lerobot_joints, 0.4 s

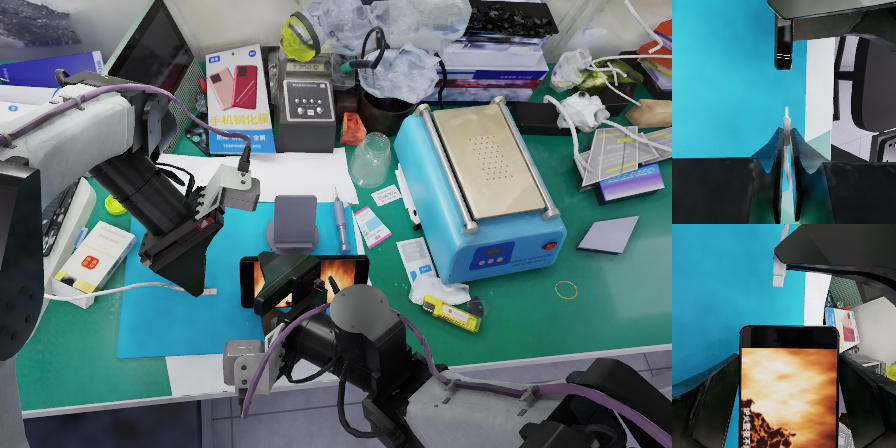R joints 37 78 8 48 -16 -72, 257 -18 72, 55 75 -36, 52 2 85, 78. L joints -15 118 85 -77 44 72, 265 64 72, -41 -61 -68, -85 -1 52, 5. Camera -5 3 725, 47 -16 -87, -7 -99 14
{"right_j1.pos": 37.2, "right_j2.pos": 78.3, "right_j3.pos": 8.4, "right_j4.pos": 48.2, "right_j5.pos": -15.5, "right_j6.pos": -72.0, "right_grip.pos": 90, "left_j1.pos": -14.7, "left_j2.pos": 117.7, "left_j3.pos": 85.0, "left_j4.pos": -76.6, "left_j5.pos": 43.8, "left_j6.pos": 72.0, "left_grip.pos": 6}

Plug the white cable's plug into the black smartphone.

{"right_j1.pos": 37.2, "right_j2.pos": 78.3, "right_j3.pos": 8.4, "right_j4.pos": 48.2, "right_j5.pos": -15.5, "right_j6.pos": -72.0, "right_grip.pos": 42, "left_j1.pos": -14.8, "left_j2.pos": 117.8, "left_j3.pos": 85.1, "left_j4.pos": -76.0, "left_j5.pos": 44.7, "left_j6.pos": 71.6, "left_grip.pos": 0}
